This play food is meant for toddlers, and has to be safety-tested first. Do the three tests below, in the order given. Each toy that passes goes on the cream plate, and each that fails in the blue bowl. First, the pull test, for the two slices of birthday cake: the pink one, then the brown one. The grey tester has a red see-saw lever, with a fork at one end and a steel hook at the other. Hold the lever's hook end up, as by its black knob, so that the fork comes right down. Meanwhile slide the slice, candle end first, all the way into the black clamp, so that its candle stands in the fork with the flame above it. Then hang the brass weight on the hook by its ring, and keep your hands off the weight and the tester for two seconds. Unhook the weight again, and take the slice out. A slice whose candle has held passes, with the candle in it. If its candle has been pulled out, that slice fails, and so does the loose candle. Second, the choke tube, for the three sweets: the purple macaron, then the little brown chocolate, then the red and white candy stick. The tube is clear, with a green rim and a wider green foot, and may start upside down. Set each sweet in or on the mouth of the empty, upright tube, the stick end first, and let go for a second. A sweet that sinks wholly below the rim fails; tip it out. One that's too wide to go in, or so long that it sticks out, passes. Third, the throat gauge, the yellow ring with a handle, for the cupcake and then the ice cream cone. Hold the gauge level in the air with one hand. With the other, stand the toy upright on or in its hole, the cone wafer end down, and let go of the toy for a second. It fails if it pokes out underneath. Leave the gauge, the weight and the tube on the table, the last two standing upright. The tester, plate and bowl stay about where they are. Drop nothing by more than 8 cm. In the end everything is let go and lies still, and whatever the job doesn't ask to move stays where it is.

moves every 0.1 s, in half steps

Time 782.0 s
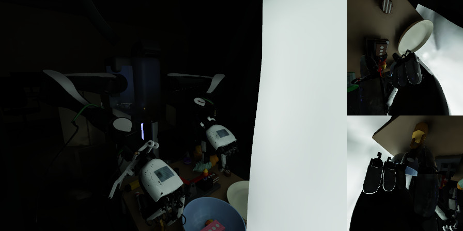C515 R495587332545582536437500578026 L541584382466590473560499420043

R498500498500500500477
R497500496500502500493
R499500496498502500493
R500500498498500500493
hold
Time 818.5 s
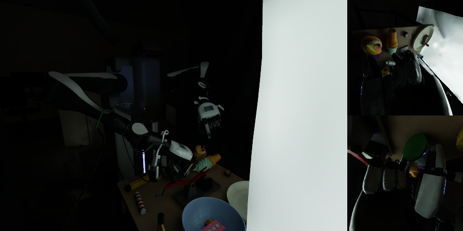C515 R506596390506573568400500508052 L542571428470595492526501403036

R500492520468500505500
R502492518466500503500
R503494516464500501500
R505494515461498500500
R505494522464498501500
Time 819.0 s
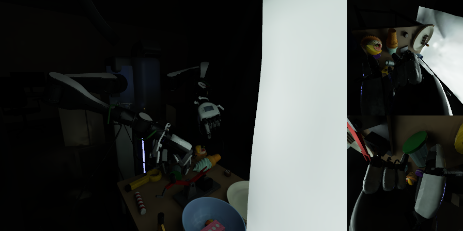C515 R505595391503591542400499509052 L542571428470595492526501403036

R503496524466498503500
R503496524466498503500
R505498523466498503500
R503500524466500503500
R505500525466498503500
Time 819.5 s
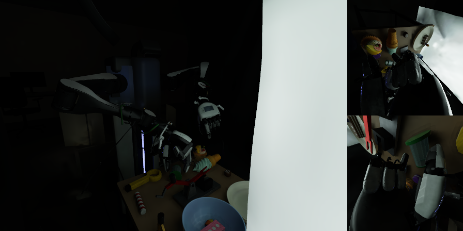C515 R506593393500600506400500510052 L542571428470595492526501403036

R504500528466498503500
R506500527465498501500
R506502527466498503500
R504504528466498503500
R506504527468498503500
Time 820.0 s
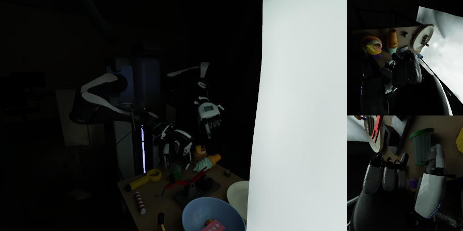C515 R506591396498596473400501508052 L542571428470595492526501403036

R503506524468500503500
R505506522466500503500
R504506518480500502500
R503508516
R503504505
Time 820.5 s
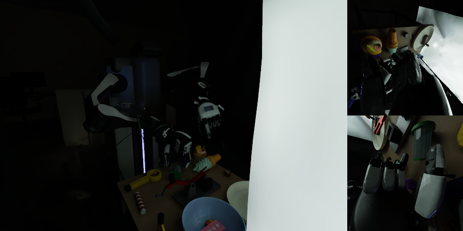C515 R506592399497590457400500508052 L542571428470595492526501403036

hold
hold
hold
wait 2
R499508496502500500500
R497516495
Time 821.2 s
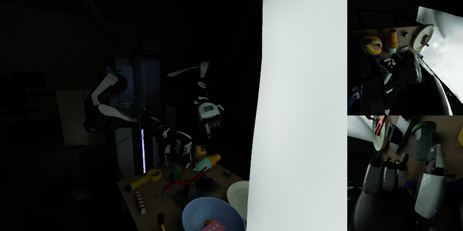C515 R507593399497590457400501508052 L542571428470595492526501403036

R496520493502500502500
R494520491
R496516491502502502500
R496514493
R499512494
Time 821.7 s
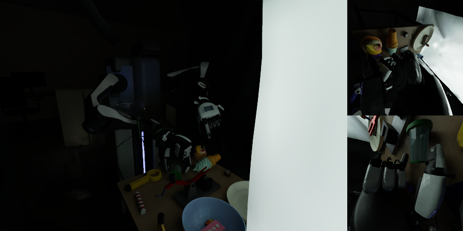C515 R506596397496591458400500509052 L542571428470595492526501403036

R497514495
R497510496500500500460
R498506498500500500460
R500502500502500500460
R500500500502500500467
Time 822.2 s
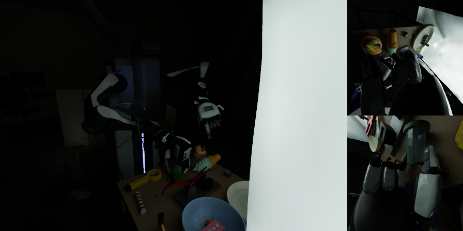C515 R506598397497591458400500509037 L542571428470595492526501403036

R500500500500500500467
R500502500500500500467
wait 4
R500472500504500501490
R500444500506500501490
R500442498520500496490
R505448493531498491490
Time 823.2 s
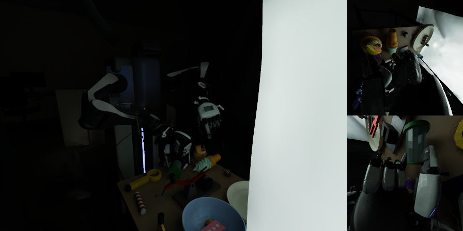C515 R506592399496595470400498509037 L542571428470595492526501403036

R499462486536500495490
R497466478534502495490
R499468478531502493490
R500472480533502493490
R498476480533502493490
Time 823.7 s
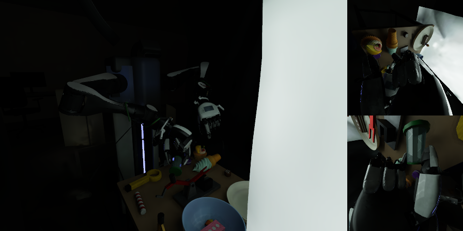C515 R506588398498600500400498509037 L542571428470595492526501403036

R498480480533502493490
R499484478535502491490
R499488478535502491490
R497490474533502491490
R497492476533504491490
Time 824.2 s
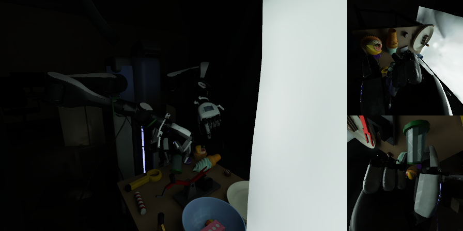C515 R506586397505594534400502509037 L542571428470595492526501403036

R497494476533502491490
R499496478535502493490
R497500478536500495490
R498500480534500495490
R498500482534500495490
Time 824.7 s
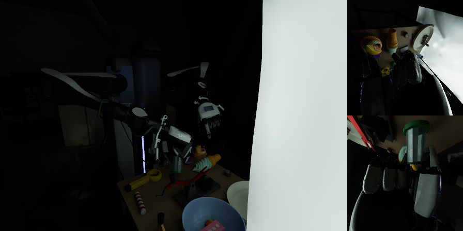C515 R506584395511575565401505510037 L542571428470595492526501403036

R499500484536500497490
R499502486538498498490
R501504484535498501490
R501504487535498501490
R504504489536496499490
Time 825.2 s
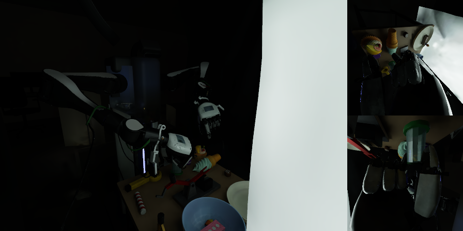C515 R506584393510549586401502511037 L542571428470595492526501403036

R505512493531496500490
R503522493523498501490
R504520499515498501490
R502518502508498500490
R503516504
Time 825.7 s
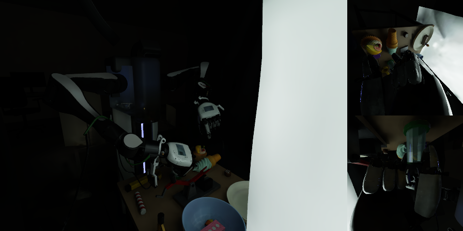C515 R505589392509536593400499510037 L542571428470595492526501403036

R503514504
R503516504
R503512504
R501506504502500502524
R500504502500500502524
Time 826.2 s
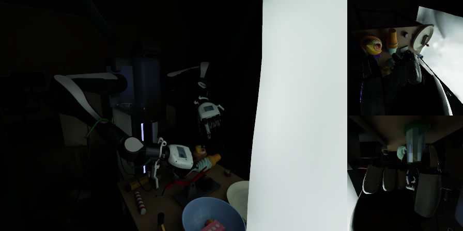C515 R506590392509535593400500510040 L542571428470595492526501403036

R502502500500500500520
R502502500500498500513
R500502500498500500509
R500502502498500500506
R500500502500500500505
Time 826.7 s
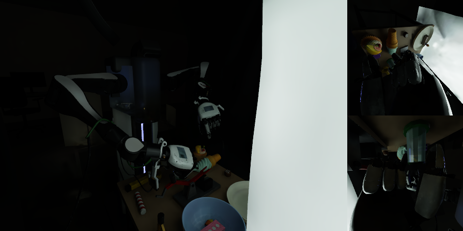C515 R506591392508535593400499509052 L542571428470595492526501403036

R500498502500500500505
R500500500500500500505
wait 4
R499474486 L473500489497512496523
R497448474 L445500479495524495523
R493436458493504497500 L426510477495530497518
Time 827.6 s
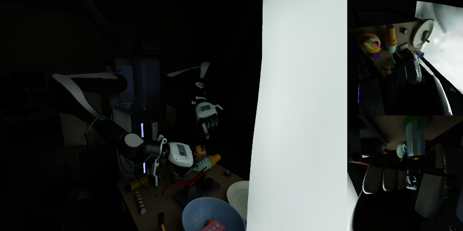C515 R506586390508535593400498509052 L538571426472596492518497402049

R486438452489508498500 L417520474498534498512
R482454463492508500500 L435520481499528496508
R474466463488514500500 L446538485504522499506
R463474461482518502500 L456558487506518499505
R457476460482520502500 L461568490507518496505
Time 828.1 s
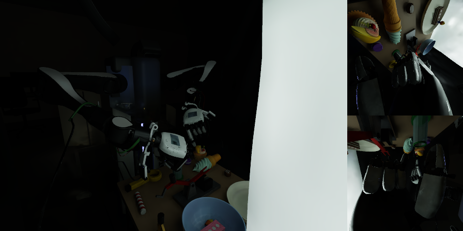C515 R500577382516544588402498518052 L525578422473596497500497400054

R450474455480524500500 L463574491507518496505
R443474451475528499500 L461576492506514499505
R459482468484520499500 L473554496504510499505
R459482468484520499500 L482526500504506501500
R456480464477524499500 L492508500
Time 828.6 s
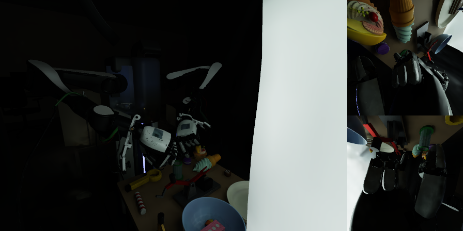C515 R492573373529557577406503533052 L519590421474596503491501400055

R447476462476530501500
R445478460477532505500
R449478462475532507500
R452480465475530509500
R455480469479528515500
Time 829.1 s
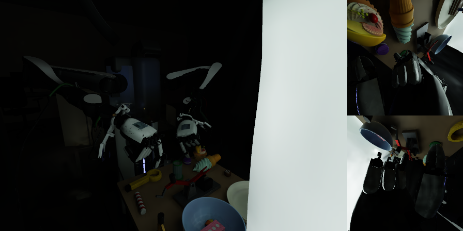C515 R480568364542573553416509554052 L520590421474596503491501400055

R456480466480528521500
R454476467489524525500
R458478474497520523500
R467480478500516518500
R473484477497510513500
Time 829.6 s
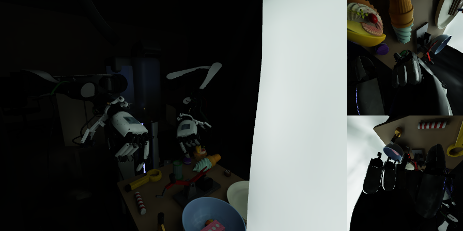C515 R469563355534587535426502567052 L520590421474596503491501400055

R478488482497506507500
R482490483497504505500
R483492485497506505500
R485494485496504503500
R487496486498504502500
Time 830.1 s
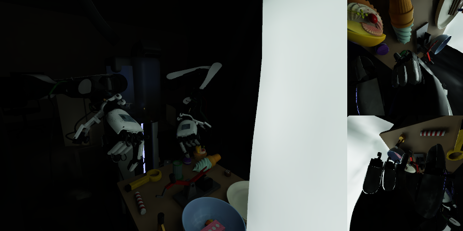C515 R466561352531590532427500569052 L520590421474596503491501400055

R487496488498504502500
R487494488497504505500
R490494490
R494496493
R497500496
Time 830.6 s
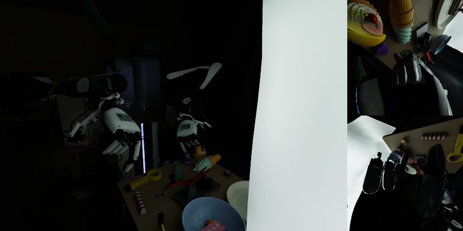C515 R464560350529591530429500570052 L520590421474596503491501400055

hold
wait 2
L496518499
L493532497
L492538500
L490528502
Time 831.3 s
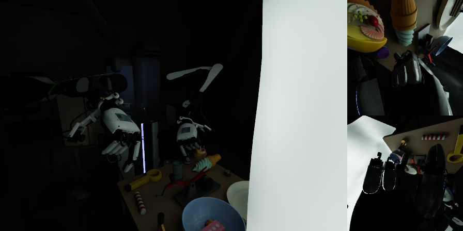C515 R463560349529591530429500570052 L520594420474597502492500400055

L492524502
L494522501
L494522501
L492520502
L494518501
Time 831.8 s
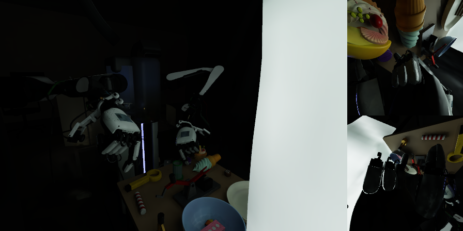C515 R463560349529591530429500570052 L519599420474597502492500400055

L495514503
L496512503
L496510501
L498508500500500500460
L498504500500500500460
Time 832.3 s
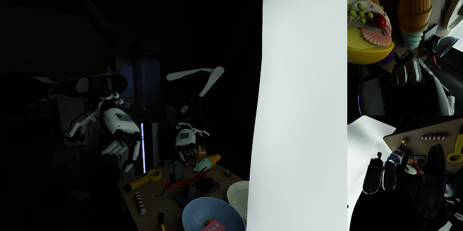C515 R463560349529591530429500570052 L518601420474597502492500400042

L498502502500500500460
L498502502500500500467
L498502502500500500467
L498502502500500500467
hold
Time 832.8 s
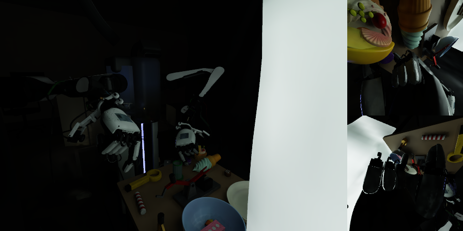C515 R463560349529591530429500570052 L518601420475597502492500400036

hold
hold
hold
L500472498
L499444496
L490424480
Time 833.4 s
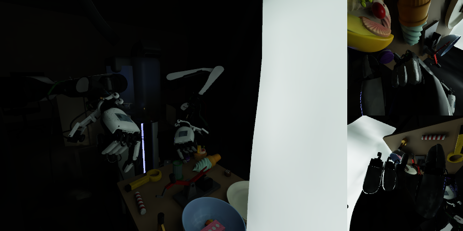C515 R463560349529591530429500570053 L517596420474597505491503400036

L492418463494498501490
L477422439493498504490
L466424423491498504490
L462448416491498504490
L459472423495502503490
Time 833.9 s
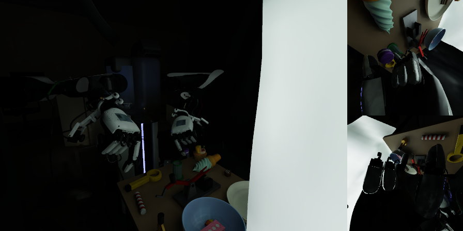C515 R463560349529591530429500570053 L513582407474597501493499400036

L465490438
L471492449
L477492458
L482494465
L486496472
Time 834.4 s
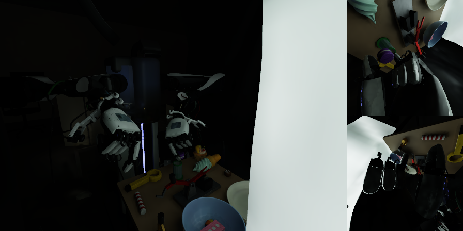C515 R463560349529591530429500570053 L508581397474596502492500400036

L489496478
L492496479500500498490
L494494481
L492494481
L492494481
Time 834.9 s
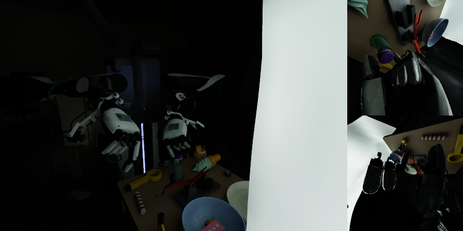C515 R463560349529591530429500570053 L506581394474597502492500400036

L495496487
L498496490
L501496494
L501494496
L502494498
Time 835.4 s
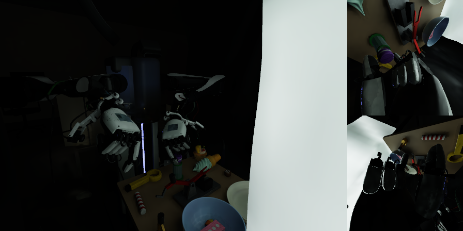C515 R463560349529591530429500570053 L505581392474597502492500400036

L502494498
L502496498
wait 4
L500506498502500498490
L499512496501500494490
L497516496
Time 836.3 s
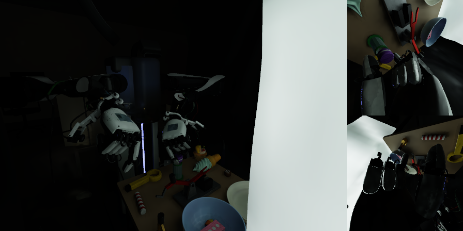C515 R463560349529591530429500570053 L506581391477597501492499400036

L496518501
L496514503
L498508500502500500524
L498504500502500502524
L498502500500500502521
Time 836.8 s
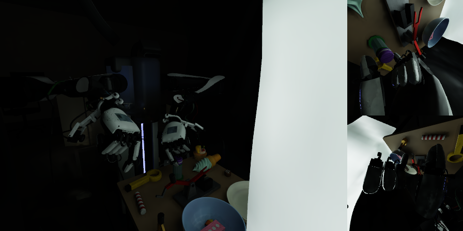C515 R463560349529591530429500570053 L506583391477597502493500400044

L498502500500500500513
L498502500500500500509
L498502500500500500506
L498502500500500500505
L498500500500500500505
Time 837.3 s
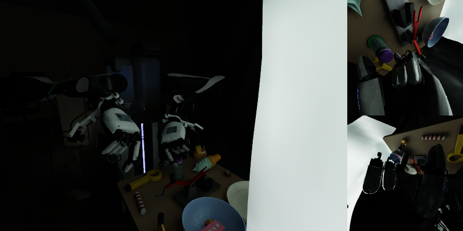C515 R463560349529591530429500570053 L506583391477597502492500400051

L500500500500500500505
L500500500500500500505
L500500500500500500505
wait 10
L502496502501500504500
L503492504500502508500
L504496501
L510498500
L508500500500498498460
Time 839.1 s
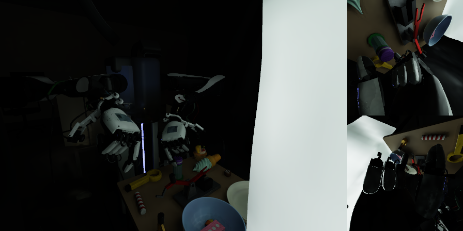C515 R463560349529591530429500570053 L505583392474596502491500400047

L504500499500498500460
L502500500500500500460
L502500500500500500469
L500500500500500500469
L502500500500500500469
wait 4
L505470495
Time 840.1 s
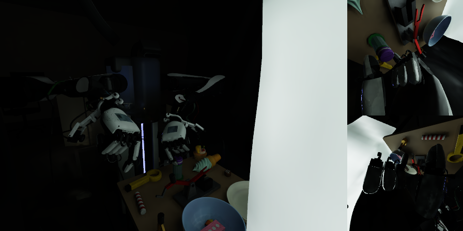C515 R463560349529591530429500570053 L505583392474596502491500400034

L509440492
L531438471
L550454457
L564468452
L544482468
